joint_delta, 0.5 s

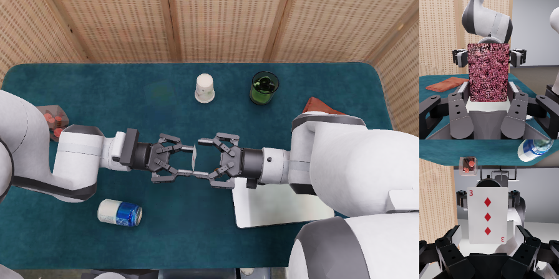R joints 32 14 -27 -150 98 86 -27, 371 37 211, 0 100 0, -100 0 0, 76. L joints 24 21 -13 -146 -77 91 121, 372 67 171, 1 -100 0, -100 -1 0, 53. Camera 147 -22 891, 38 5 -92, 12 -99 -1

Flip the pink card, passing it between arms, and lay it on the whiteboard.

R505503506503510504500456 L500500500500501500500460
